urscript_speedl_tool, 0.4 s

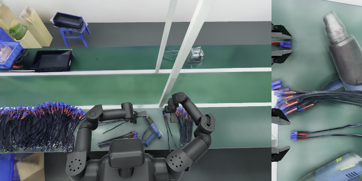R 292 1170 398, 0 100 0, -100 0 -4, 50. L 0 1256 354, 17 99 3, 13 1 -99, 27. Camera 1274, 1 88 47, 100 -1 0

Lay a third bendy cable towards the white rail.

speedl(in_tool([0.000, 0.000, 0.000, 0.00, 0.00, 0.00]), a=5) # right
rq_move(133) # right
speedl(in_tool([0.000, -0.001, -0.128, 0.00, 0.00, 0.00]), a=5) # left
rq_move(190) # left
